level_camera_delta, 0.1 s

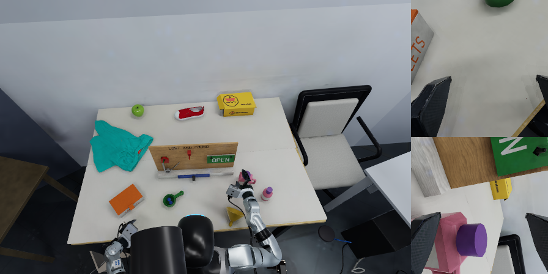R 162 1046 449, -19 30 94, 26 -90 34, 80. L -312 1140 239, 46 54 71, 79 13 -61, 80. Camera 1177, -1 84 55, 100 1 0

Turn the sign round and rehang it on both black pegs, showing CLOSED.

R471478512515505483500
